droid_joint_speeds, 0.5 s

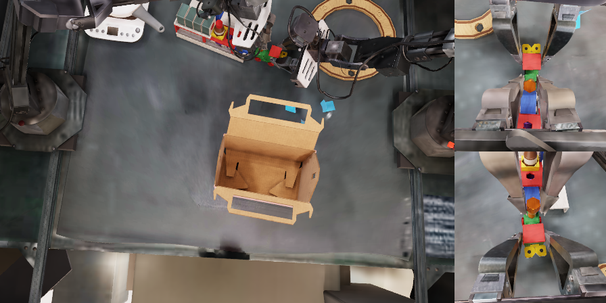R joints -24 4 52 -12 -20 10, 157 -81 70, 26 74 -62, 94 -35 -1, 27. L joints 23 30 -15 -9 62 -139, 169 -48 97, -6 -27 -96, -96 28 -2, 15. Camera -259 20 928, 20 0 -98, 6 -100 1

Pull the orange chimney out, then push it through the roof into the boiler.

[0.00, 0.00, 0.00, 0.00, 0.00, 0.00, 1.00, 0.00, -0.04, -0.06, 0.01, 0.10, -0.02, 1.00]
